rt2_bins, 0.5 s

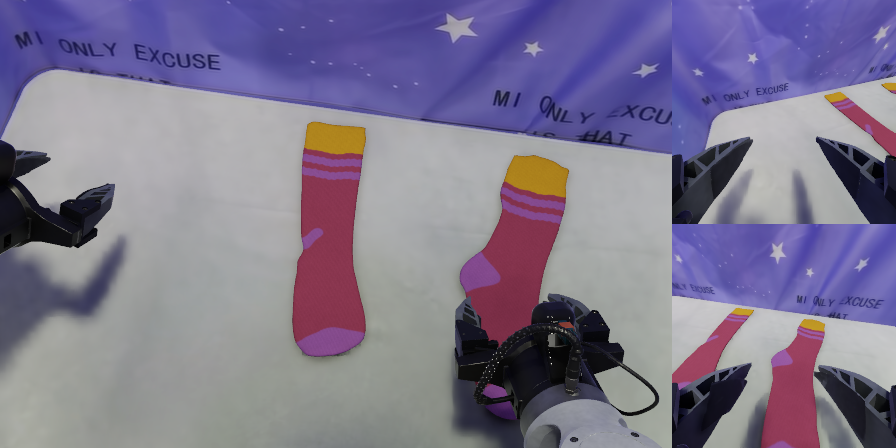R 403 -172 94, 82 21 -54, 24 -97 0, 79. L 460 299 130, 79 -22 -58, -28 -96 -2, 79. Camera 101 -44 798, 46 8 -88, 17 -99 0

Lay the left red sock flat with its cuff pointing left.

0 107 187 109 126 138 123 0 128 128 128 128 128 128 2
